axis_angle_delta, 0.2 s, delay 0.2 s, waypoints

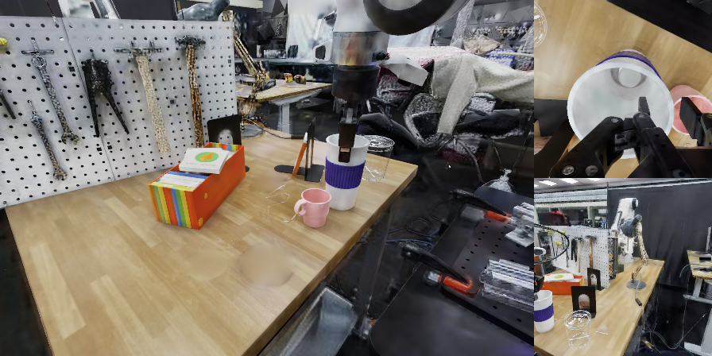R 374 88 147, 3 -6 -100, -50 86 -7, 36. Camera 111 532 346, 67 -58 -46, -67 -75 -2

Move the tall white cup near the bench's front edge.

position: 0.2 0.1 0.2; rotation: -0.68 -0.60 0.41 0.4; gripper: 3.6
